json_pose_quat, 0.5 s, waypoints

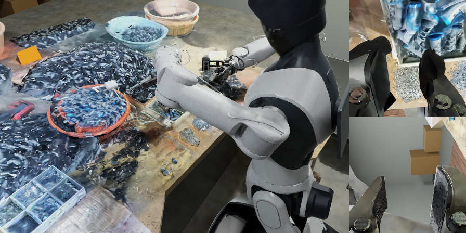R 365 -142 152, 14 99 -9, -1 -8 -100, 35. L 466 58 91, -1 0 -100, -22 -97 0, 21. Camera -132 896 928, 42 -63 -65, -83 -56 1
{"right": {"position": [0.365, -0.142, 0.152], "rotation": [0.675, -0.735, 0.051, -0.048], "gripper": 0.035}, "left": {"position": [0.466, 0.058, 0.091], "rotation": [0.001, 0.994, -0.112, -0.002], "gripper": 0.021}}

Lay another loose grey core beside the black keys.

{"right": {"rotation": [0.674, -0.735, 0.053, -0.049], "gripper": 0.036}, "left": {"position": [0.472, 0.049, 0.089], "rotation": [0.000, 0.994, -0.111, -0.003]}}
